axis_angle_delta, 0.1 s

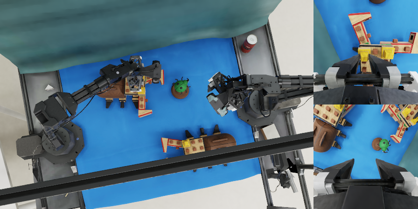R 31 -226 272, 7 33 -94, 85 48 23, 55. L 209 55 134, 11 -20 -97, -97 19 -15, 20. Camera -193 47 1399, 20 -3 -98, -18 -98 0

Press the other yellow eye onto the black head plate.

right position: 0.1 -0.2 -0.7; rotation: -1.00 -0.09 -0.01 1.6; gripper: 5.5
left position: 0.0 0.0 -0.1; rotation: 0.12 -0.06 -0.99 0.2; gripper: 0.0
